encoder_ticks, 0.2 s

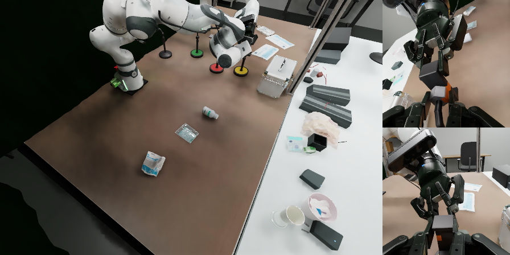R joints -21 48 55 -103 66 142 -129, 593 -57 231, 1 97 -26, 100 -1 1, 31. L joints 14 62 -61 -108 20 188 78, 594 -19 206, 27 -84 -46, -87 -2 -49, 29. Camera 816 -1084 765, -29 49 -82, 85 52 1
1811,2589,2671,873,2795,3668,577,31,2209,2754,1351,821,2272,4191,2936,29

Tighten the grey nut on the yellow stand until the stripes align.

1816,2593,2667,880,2788,3660,588,48,2212,2758,1348,822,2272,4188,2935,48
